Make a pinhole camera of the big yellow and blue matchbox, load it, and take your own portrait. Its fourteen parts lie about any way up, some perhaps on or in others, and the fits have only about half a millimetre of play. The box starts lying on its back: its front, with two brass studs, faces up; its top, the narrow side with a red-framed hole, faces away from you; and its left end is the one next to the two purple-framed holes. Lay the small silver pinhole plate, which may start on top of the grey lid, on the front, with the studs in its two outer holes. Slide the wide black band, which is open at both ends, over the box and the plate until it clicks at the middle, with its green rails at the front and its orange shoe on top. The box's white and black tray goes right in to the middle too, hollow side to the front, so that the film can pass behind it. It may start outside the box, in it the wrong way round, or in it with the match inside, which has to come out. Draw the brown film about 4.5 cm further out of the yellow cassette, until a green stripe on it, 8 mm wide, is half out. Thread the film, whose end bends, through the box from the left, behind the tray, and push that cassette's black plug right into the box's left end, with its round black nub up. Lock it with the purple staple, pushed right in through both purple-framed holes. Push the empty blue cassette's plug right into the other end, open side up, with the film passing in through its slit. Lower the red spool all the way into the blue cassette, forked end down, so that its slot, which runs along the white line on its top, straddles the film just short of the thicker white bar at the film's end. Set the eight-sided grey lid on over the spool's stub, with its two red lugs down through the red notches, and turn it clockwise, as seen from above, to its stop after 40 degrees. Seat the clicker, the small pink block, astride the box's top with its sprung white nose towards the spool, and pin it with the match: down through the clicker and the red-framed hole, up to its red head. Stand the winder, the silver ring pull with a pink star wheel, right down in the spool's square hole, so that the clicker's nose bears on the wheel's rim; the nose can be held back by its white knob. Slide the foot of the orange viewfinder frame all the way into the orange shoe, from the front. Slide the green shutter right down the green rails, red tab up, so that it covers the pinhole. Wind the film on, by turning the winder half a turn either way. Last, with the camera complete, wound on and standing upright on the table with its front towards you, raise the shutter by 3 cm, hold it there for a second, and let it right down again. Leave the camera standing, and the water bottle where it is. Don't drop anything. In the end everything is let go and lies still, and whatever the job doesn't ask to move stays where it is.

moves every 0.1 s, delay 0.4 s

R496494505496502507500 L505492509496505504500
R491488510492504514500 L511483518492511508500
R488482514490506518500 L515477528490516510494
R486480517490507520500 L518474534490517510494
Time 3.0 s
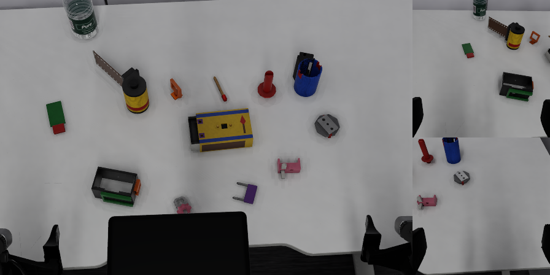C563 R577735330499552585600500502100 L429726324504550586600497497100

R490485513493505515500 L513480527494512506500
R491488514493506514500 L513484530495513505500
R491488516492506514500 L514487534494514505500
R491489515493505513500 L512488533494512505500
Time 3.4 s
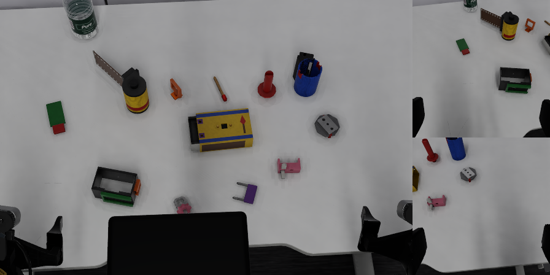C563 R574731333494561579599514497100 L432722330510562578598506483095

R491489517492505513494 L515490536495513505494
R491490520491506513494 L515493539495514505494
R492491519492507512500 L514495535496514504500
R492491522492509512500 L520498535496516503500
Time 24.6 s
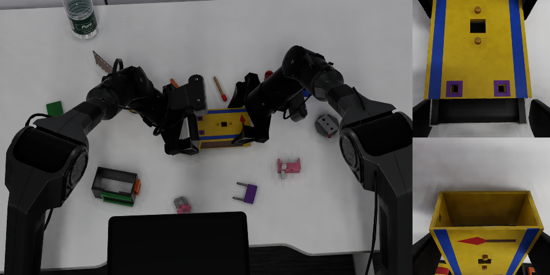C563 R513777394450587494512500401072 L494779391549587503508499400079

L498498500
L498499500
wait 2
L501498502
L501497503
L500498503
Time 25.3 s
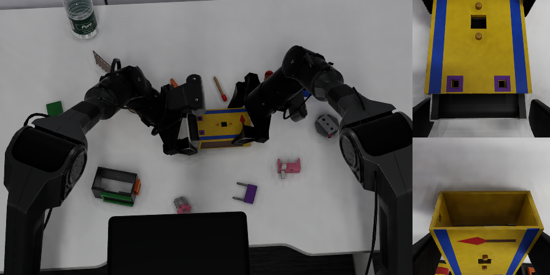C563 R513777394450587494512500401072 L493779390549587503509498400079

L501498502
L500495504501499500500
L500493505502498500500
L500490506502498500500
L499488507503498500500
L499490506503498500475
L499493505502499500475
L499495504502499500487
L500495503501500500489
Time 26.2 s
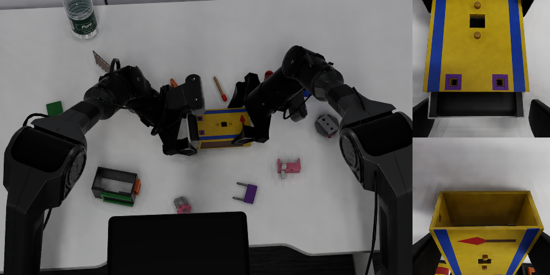C563 R513777394450587494512500401072 L493778390549587503510498401079

L500496503501500500489
L500496503502500500489
L500496503
L500496503
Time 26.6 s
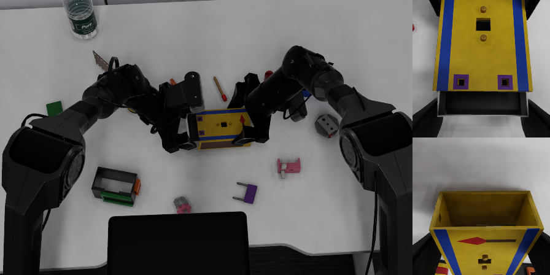C563 R513777394450586494512500401072 L492777391549587504511498401066

L500496503
L500496503
L500497502
L500497502
L500497502
L501497502
L501497501
L500498501
L500498501
L501498501
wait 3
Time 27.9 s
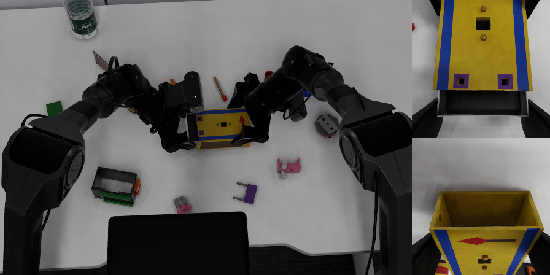C563 R513777394450586494512500401072 L492777391549587504511499401066

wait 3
L492498500
L483498499
L476497499
R502500501 L472497500
R504500502 L470497501
R504500502 L470499500
R504501501 L470500499
R504501501 L470502498
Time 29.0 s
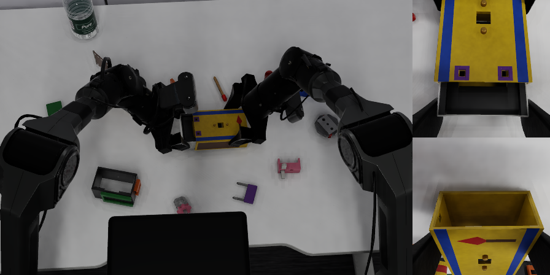C563 R512777393449586494512500401072 L488777390549587504511499401066

R503501501 L471501498
R503501500 L473501498
R503501500 L478502498
R502501499 L480496497
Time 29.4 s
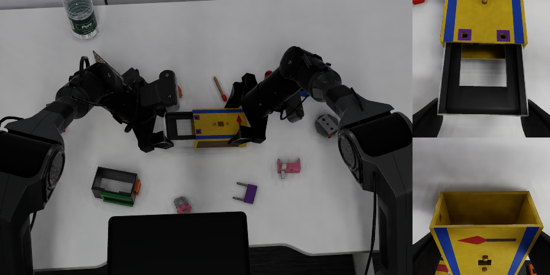C563 R512777394449586494511500401072 L479774390550586505511500401066

L482492493497500502490
L488499489495501502490
L493506489494502502490
L496512490494501502490
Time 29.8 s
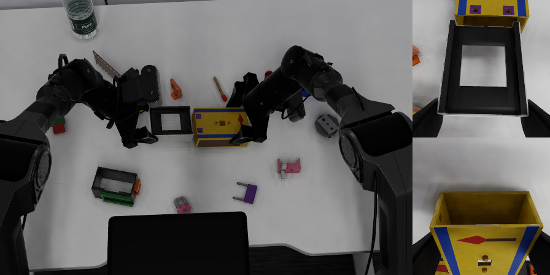C563 R513777394449586494511500401072 L472769392551586510513504401065

L497514490494501502490
L498515491494501502490
L498515491494501501490
L498514492494501501490
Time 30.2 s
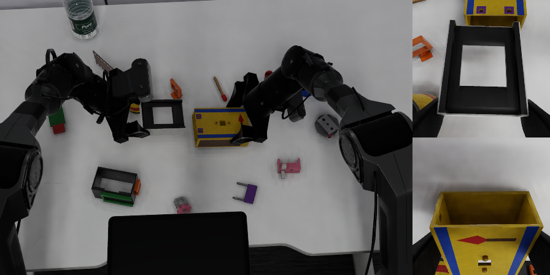C563 R513777394449586494511500401072 L470765392550586510512505401065

L498512493495500501490
L499509495497500501490
L499505497
L500503498
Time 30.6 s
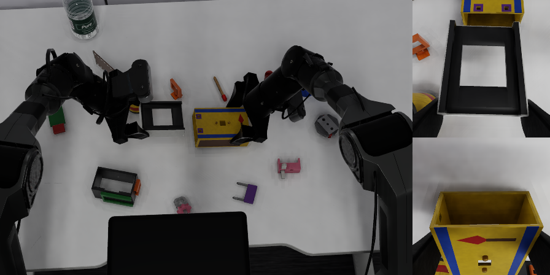C563 R513777394449586494511500401072 L470766391550586508511503401065

L500502499
hold
hold
hold
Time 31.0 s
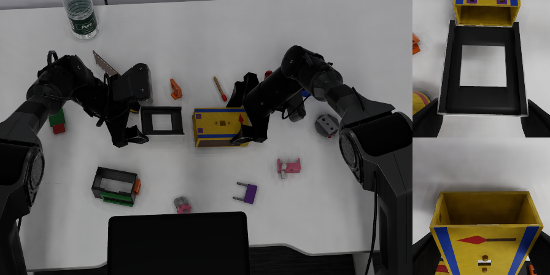C563 R513777394449586494511500401072 L469768390549587506511500401065

hold
R499501499500500495490
R498502499501500490490
R496503500501500486490
R495503500501500484490
R495502500501500490514
